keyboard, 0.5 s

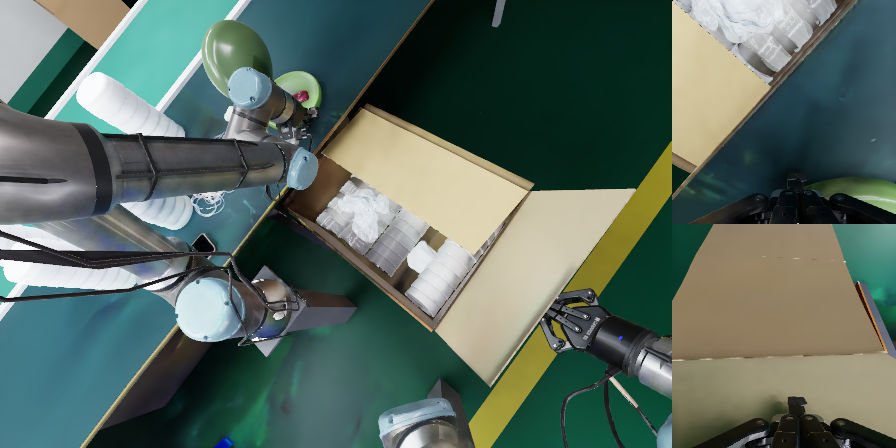R 184 686 13, -63 61 48, -61 0 -79, 0. L -308 680 516, -2 93 37, -100 0 -3, 0. Camera 698, -29 92 27, 95 31 0

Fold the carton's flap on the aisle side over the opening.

R> a22 r7 w16 L> x1
